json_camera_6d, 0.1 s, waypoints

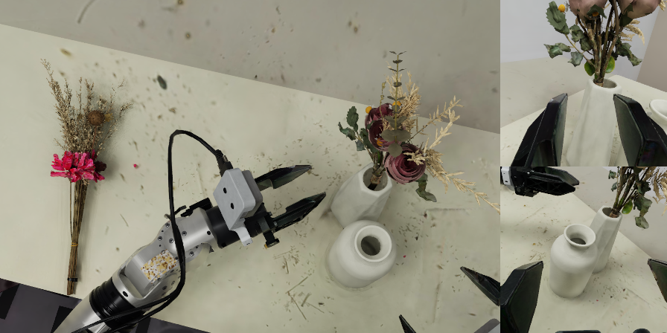R 205 144 646, -50 -64 58, 78 -63 -2, 82. L 72 21 716, 90 -43 5, 41 82 -40, 34. Camera 844, 0 -31 -95
{"right": {"position": [0.205, 0.144, 0.646], "rotation": [-0.375, -0.441, -0.815, 0.779, -0.627, -0.019], "gripper": 0.082}, "left": {"position": [0.072, 0.021, 0.716], "rotation": [-0.134, -0.380, -0.915, 0.410, 0.820, -0.400], "gripper": 0.034}}

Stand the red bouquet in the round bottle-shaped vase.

{"right": {"position": [0.204, 0.144, 0.646], "rotation": [-0.375, -0.439, -0.817, 0.779, -0.626, -0.020], "gripper": 0.082}, "left": {"position": [0.020, 0.009, 0.718], "rotation": [0.014, -0.462, -0.887, 0.540, 0.750, -0.382], "gripper": 0.035}}
